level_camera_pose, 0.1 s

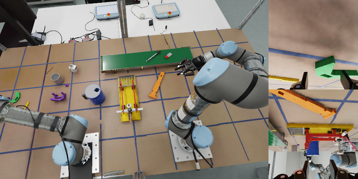R 282 802 505, -88 43 -22, 24 -1 -97, 38. L -1012 991 363, 60 70 38, -53 0 85, 57. Camera 1019, -2 91 42, 100 2 0
R571701376412543478524499403038 L247748341560570538447500585057

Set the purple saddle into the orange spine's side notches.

L248748341560571537448499585058
